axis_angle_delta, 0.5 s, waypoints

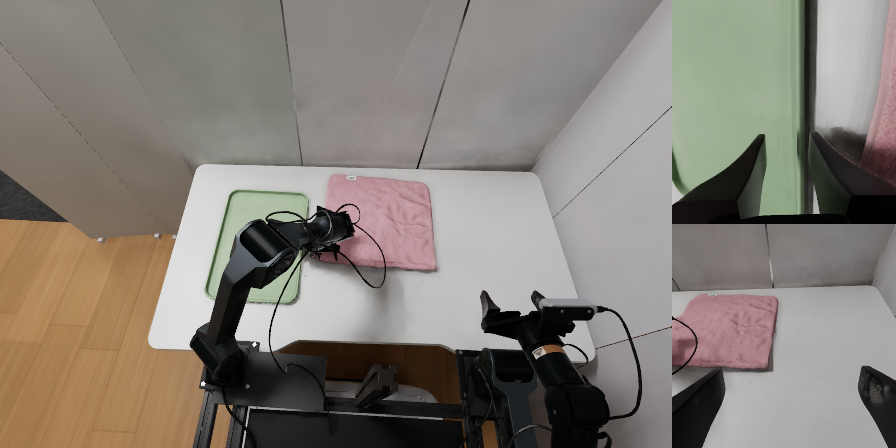R 112 -295 272, 89 6 -45, 5 -100 -4, 100. L 320 162 39, 15 50 -85, -2 -86 -51, 33. Camera -124 48 953, 50 2 -87, 4 -100 0

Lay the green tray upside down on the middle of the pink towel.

right position: 0.0 0.0 0.0
left position: 0.9 0.8 -2.8; rotation: -0.40 0.75 0.52 2.3; gripper: 3.4
